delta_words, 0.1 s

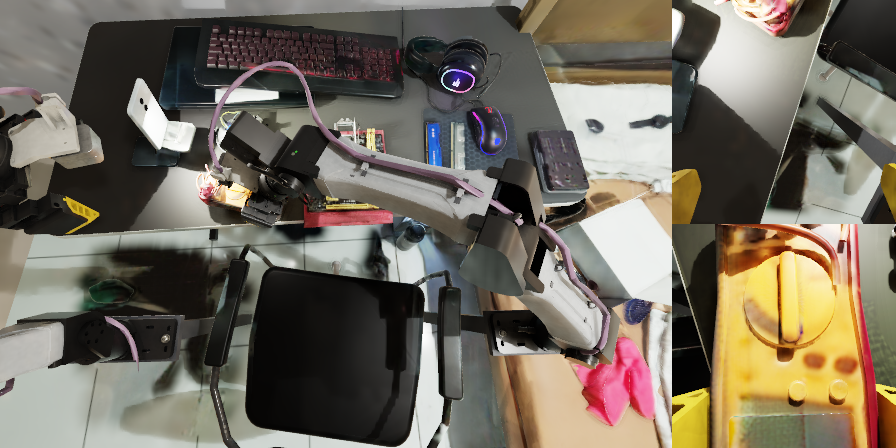R -149 515 214, -49 86 11, 23 1 97, 74. L -364 360 166, 23 97 8, 39 -1 -92, 94. Camera 547, 1 96 29, 100 -1 0

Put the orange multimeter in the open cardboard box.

R right 7 up 34 near 1 cw 1 close 40 L right 0 tipaway 0 open 1
